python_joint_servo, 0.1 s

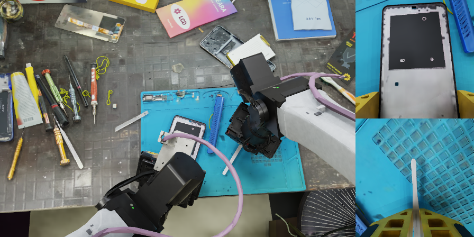R joints 17 99 54 -42 -2 55, 279 -140 22, 6 4 -100, -61 -79 -7, 6. L joints -51 87 29 3 -15 -23, 234 11 23, 55 -26 -79, -39 -92 2, 73. Camera 99 15 699, 33 -2 -94, -7 -100 0
right.servo_j([0.299, 1.726, 0.948, -0.727, -0.027, 0.953])
right.gripper.move(0.006)
left.servo_j([-0.885, 1.515, 0.498, 0.048, -0.268, -0.406])
left.gripper.move(0.073)

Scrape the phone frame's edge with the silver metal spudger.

right.servo_j([0.297, 1.733, 0.946, -0.804, -0.009, 0.944])
right.gripper.move(0.000)
left.servo_j([-0.882, 1.516, 0.494, 0.037, -0.302, -0.413])
left.gripper.move(0.032)
